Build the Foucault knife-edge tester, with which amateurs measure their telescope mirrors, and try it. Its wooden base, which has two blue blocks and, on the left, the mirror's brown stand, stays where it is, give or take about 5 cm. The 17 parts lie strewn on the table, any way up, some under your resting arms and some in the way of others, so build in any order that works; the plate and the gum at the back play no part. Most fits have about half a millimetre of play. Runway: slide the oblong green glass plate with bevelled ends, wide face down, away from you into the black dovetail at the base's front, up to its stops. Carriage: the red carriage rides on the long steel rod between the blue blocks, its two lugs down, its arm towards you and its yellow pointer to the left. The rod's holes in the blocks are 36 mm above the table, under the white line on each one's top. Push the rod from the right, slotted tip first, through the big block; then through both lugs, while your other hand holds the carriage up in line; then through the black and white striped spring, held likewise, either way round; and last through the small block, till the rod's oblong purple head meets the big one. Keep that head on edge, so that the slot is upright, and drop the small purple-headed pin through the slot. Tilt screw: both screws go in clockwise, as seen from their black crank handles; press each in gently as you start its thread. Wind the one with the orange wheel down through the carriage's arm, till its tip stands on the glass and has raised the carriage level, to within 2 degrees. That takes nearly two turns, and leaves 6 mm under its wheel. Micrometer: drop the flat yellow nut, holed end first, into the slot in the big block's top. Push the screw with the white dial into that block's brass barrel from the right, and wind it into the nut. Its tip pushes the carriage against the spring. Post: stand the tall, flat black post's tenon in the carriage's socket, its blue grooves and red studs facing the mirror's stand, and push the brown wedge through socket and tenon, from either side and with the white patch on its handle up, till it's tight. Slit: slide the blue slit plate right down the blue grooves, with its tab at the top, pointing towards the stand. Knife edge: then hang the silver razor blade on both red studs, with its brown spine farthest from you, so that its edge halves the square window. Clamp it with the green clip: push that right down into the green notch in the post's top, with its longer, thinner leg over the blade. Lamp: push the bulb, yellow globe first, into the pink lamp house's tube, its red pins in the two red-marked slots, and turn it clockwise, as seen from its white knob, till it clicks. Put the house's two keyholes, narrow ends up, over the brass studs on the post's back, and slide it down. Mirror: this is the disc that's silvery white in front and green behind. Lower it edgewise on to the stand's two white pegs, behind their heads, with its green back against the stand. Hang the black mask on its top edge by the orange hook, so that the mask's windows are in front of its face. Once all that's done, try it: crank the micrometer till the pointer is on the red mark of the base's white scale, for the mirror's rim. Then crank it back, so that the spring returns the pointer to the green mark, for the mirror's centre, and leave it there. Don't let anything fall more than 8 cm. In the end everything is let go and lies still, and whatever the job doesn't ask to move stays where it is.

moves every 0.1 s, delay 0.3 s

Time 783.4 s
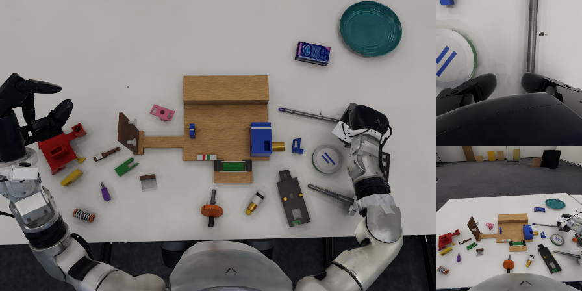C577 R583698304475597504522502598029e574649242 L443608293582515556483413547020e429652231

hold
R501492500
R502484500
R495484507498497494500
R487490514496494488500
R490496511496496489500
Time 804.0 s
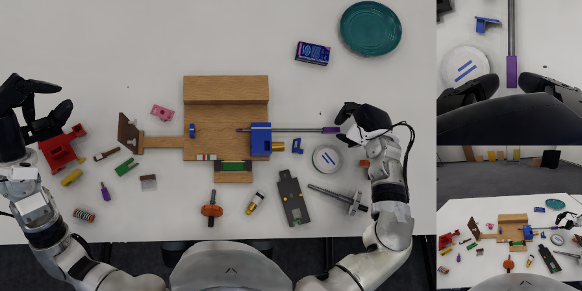C577 R578691302450586500501501600022e577647239 L443608293582515556483413547021e429652231

R499502500
R498505500
R498507501
R499508501
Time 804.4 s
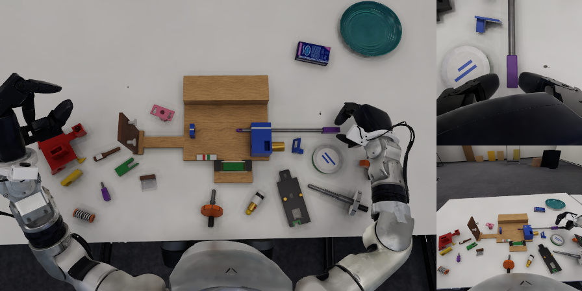C577 R578691302450586500501501600022e577648239 L443608293582515556483413547021e429652231

R501508500
R501509499
R500509499
R500509499
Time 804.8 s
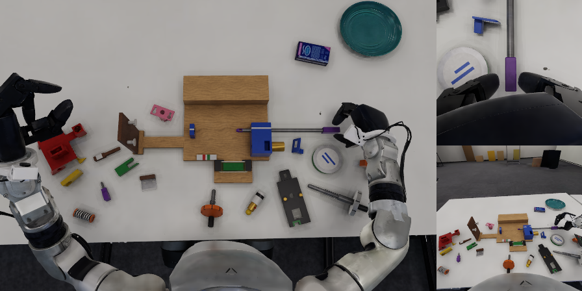C577 R577693303449586500501500600023e576649240 L443608293582515556483413547021e429652231

R501506499
R501504499
R501503499
R500503499
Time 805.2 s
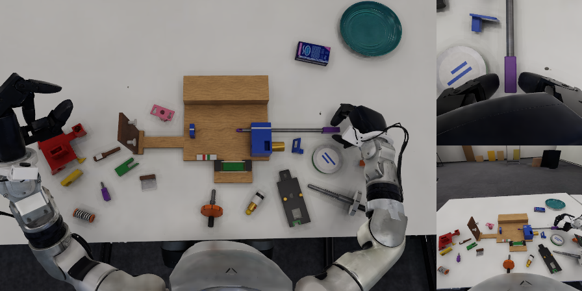C577 R576695303449586501501500600023e576650240 L443608293582515556483413547021e429652231

R501503499
R501503499
R501503499
R500502499
hold
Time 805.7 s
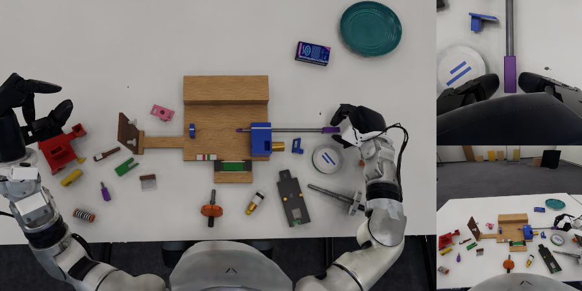C577 R577696303449586501501500600023e575650240 L443608293582515556483413547021e429652231

hold
R500500500500500501475
R500500500500500501475
R500500500500500501485
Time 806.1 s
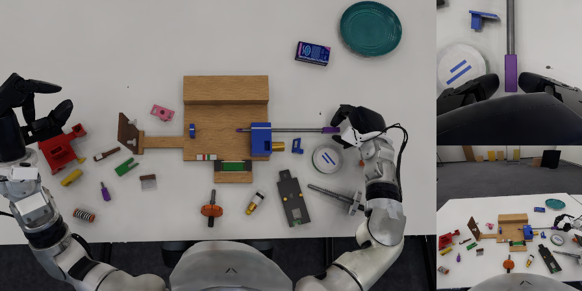C577 R577696303449586500501500600023e575650240 L443608293582515556483413547021e429652231

R500500499500501501491
R500500499500500500491
R500500500500500500491
hold
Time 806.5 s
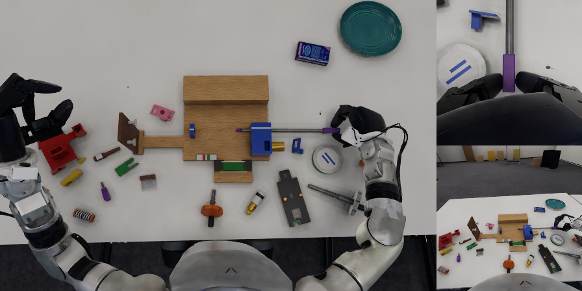C577 R577696303449586500501500600013e575650240 L443608293582515556483413547021e429652231

hold
hold
hold
L492519511491494504513
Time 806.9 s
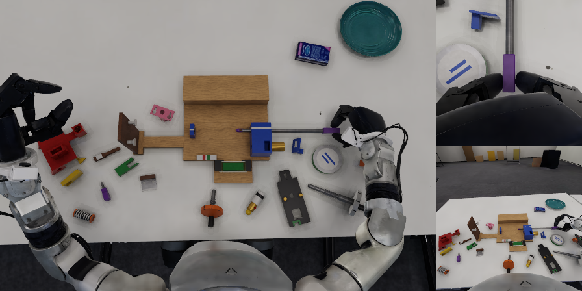C577 R577696303449586500501500600013e575650240 L443608293582515556483413547021e429652230

L483538523483488507513
L475555530476483510510
L472561530473482511508
L470565524472482512506
L468566519471481512505
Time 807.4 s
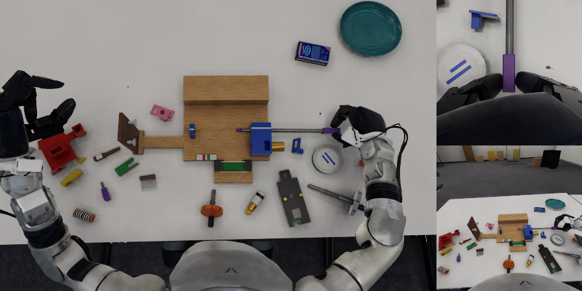C577 R577696303449586500501500600013e575650240 L440616298576526560484419556026e428651230

L467566511471481513505
L466568507470481513505
L466564499470482514505
L465562494469482515500
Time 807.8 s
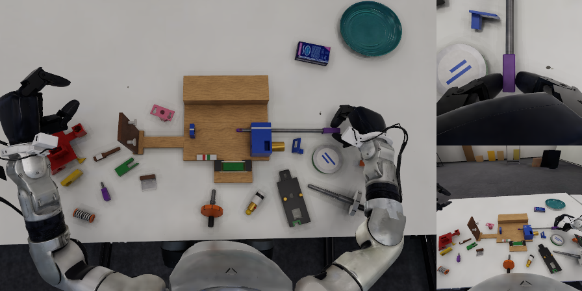C577 R577696303449586500501500600013e575650240 L431639306558556559480439577029e428650229

L465558487469482516500
L466555482470481516500
L466549476470482518500
L467544473471482519500
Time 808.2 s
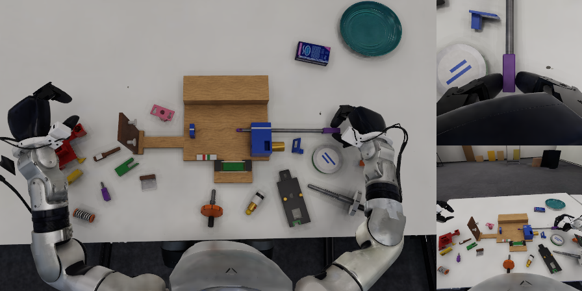C577 R577696303449586500501500600013e575650240 L420663306535584542472467590029e428649230

L471536473473484518500
L474529474476485517500
L481522481484490513500
L486519488491494509500
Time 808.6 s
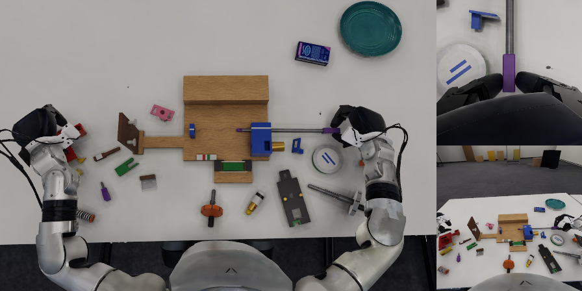C577 R577696303449586500501500600013e575650240 L410681299511599513458493591029e429650233

L492510495497497505500
L494503497499498503500
L496499499
L496499499
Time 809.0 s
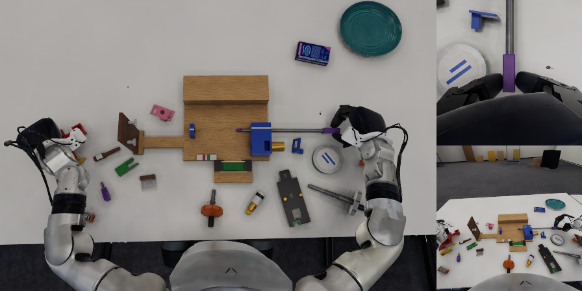C577 R577696303449586500501500600013e575650240 L405689293498600495450504586029e431651235

L496499499
L497499500
L498499500
hold
hold
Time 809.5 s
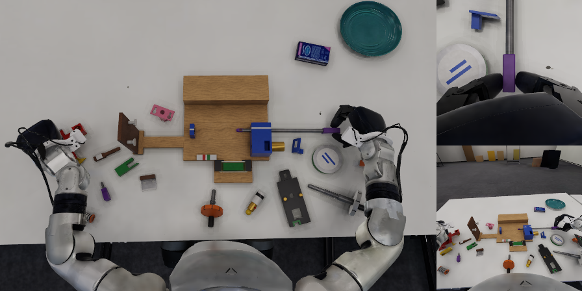C577 R577696303449586500501500600013e575650240 L404690292497600494449503586029e431652235

hold
hold
L500502500
L501505501
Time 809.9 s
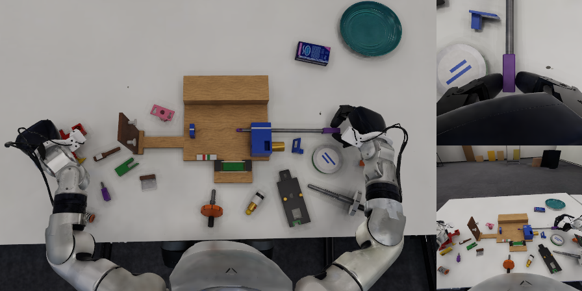C577 R577696303449586500501500600013e575650240 L404690292496600494449503586029e431652235

L501507500500501499500
L500508499
L500508499
L500508500
L500508499
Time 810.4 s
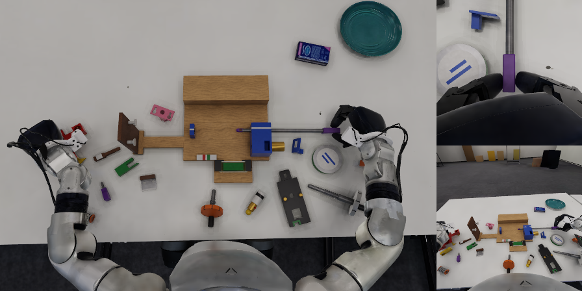C577 R577696303449586500501500600013e575650240 L404692293496600494449503586029e432652236

L500508499
L500505499
L500503499
hold
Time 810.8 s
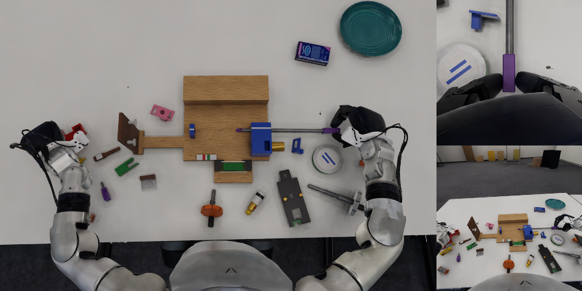C577 R577696303449586500501500600013e575650240 L404694293496600494450503586029e432654236

hold
hold
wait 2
L500501500500500500475
L500500500500500500475
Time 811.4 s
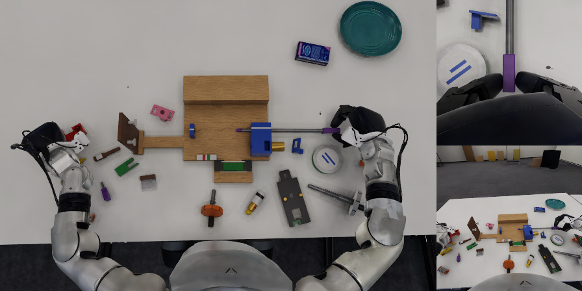C577 R577696303449586500501500600013e575650240 L404695292496600494450503586029e433654236

L500500500500500500484
L500500500500500500492
L500500500500500500492
L500500500500500500492
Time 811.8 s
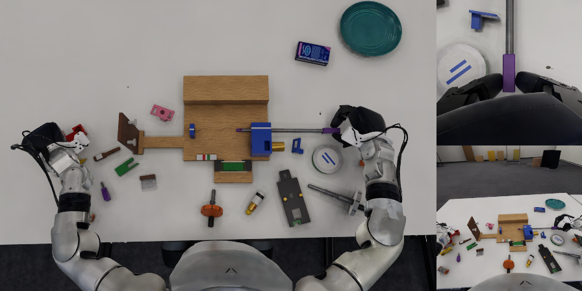C577 R577696303449586500501500600013e575650240 L404695292496600494449503586020e433654236

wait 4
L500489500
L500478500
L504460503500503499490
L506447506501505499490
